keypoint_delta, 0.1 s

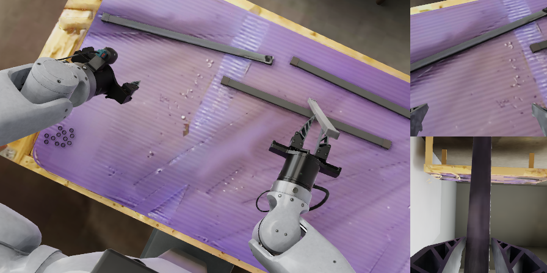R 227 950 209, 38 16 91, -92 1 38, 20. L -181 1011 332, 36 83 43, 75 1 -66, 83. Camera 1247, 0 98 19, 100 0 0

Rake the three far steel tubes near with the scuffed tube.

R499502500481505507518504491
